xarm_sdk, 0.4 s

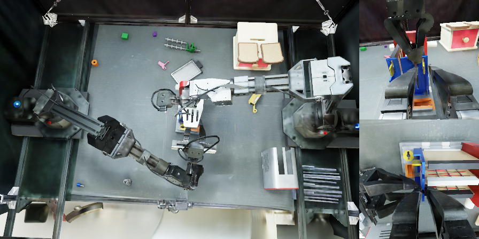R -8 -31 117, -1 1 -100, 100 -6 -1, 4. L -27 -41 100, 100 -7 0, -7 -100 -3, 16. Camera -277 1 1035, 26 2 -97, 4 -100 -1
right.set_servo_cartesian([-8.5, -30.5, 117.4, -179.3, -0.4, 86.5])
right.set_gripper_position(54)
left.set_servo_cartesian([-26.6, -41.5, 100.0, -88.4, -88.6, -95.7])
left.set_gripper_position(227)

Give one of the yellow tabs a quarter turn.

right.set_servo_cartesian([-8.5, -30.4, 117.5, -179.4, -0.4, 86.4])
right.set_gripper_position(0)
left.set_servo_cartesian([-23.7, -41.4, 100.0, -89.3, -88.6, -94.8])
left.set_gripper_position(239)
